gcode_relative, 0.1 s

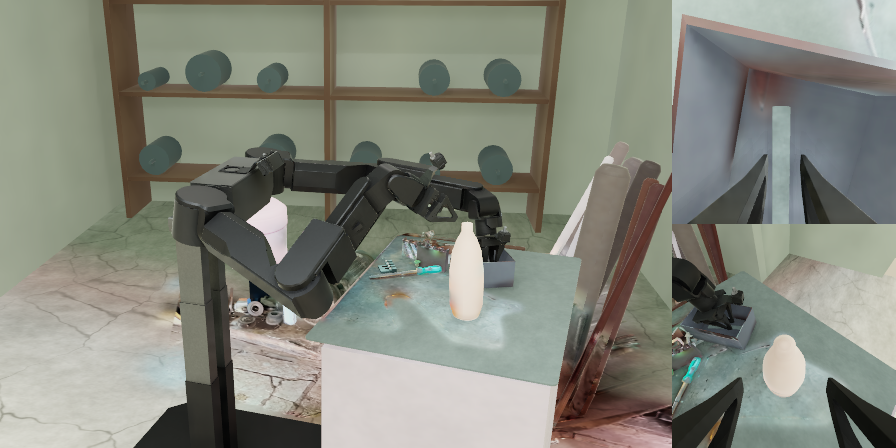R 658 -56 276, 67 51 -55, 61 -80 0, 65. L 751 234 29, 17 -25 -95, -82 -57 0, 25. Base. Camera 840 -1545 787, -27 90 -34, 96 28 0

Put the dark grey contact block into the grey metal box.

T1 G91 G1 X0.3 Y-1.4 Z0.5 A0.0 B0.0 C0.0 S65.9
T2 G91 G1 X0.0 Y0.0 Z0.0 A0.0 B0.0 C0.0 S25.7
